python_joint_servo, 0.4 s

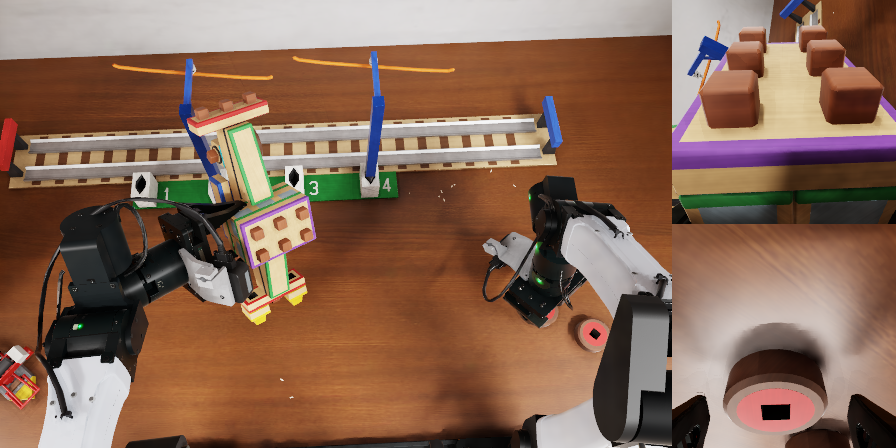R joints -6 97 53 -55 11 -45, 230 -310 32, -17 -17 -97, 63 -78 3, 68. L joints 4 61 39 -13 52 84, 295 134 233, 55 -76 -34, -62 -10 -78, 64. Camera 29 22 899, 37 -1 -93, -4 -100 0
right.servo_j([-0.113, 1.684, 0.928, -0.964, 0.195, -0.786])
right.gripper.move(0.068)
left.servo_j([0.071, 1.059, 0.688, -0.225, 0.911, 1.474])
left.gripper.move(0.064)

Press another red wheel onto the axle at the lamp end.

right.servo_j([-0.128, 1.722, 0.903, -0.927, 0.194, -0.817])
right.gripper.move(0.069)
left.gripper.move(0.023)
